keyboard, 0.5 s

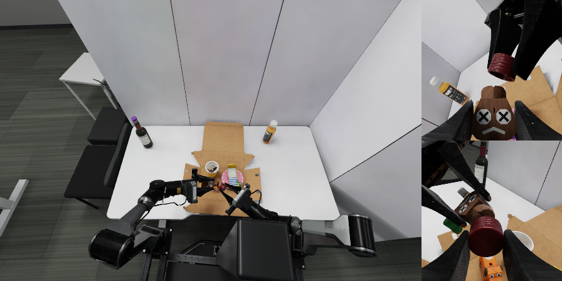R 49 773 259, -73 20 65, 64 -11 76, 28. L -9 772 281, 94 28 21, -2 64 -77, 35. Camera 1022, -1 84 55, 100 1 0

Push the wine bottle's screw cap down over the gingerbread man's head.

R> f1 x10 L> x35
